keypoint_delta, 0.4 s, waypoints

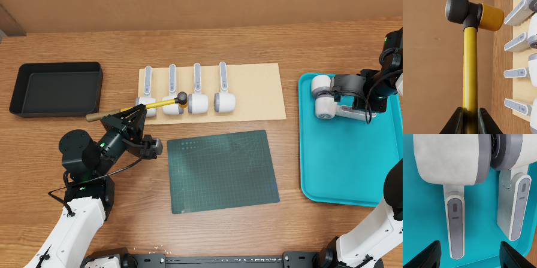R 413 697 360, 11 97 23, 18 -25 95, 47. L -156 606 288, 48 18 86, 4 97 -23, 13. Camera 801, -2 94 35, 100 2 0

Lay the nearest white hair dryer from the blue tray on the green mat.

R504573517491496465489519460 L500500500499488503500513497
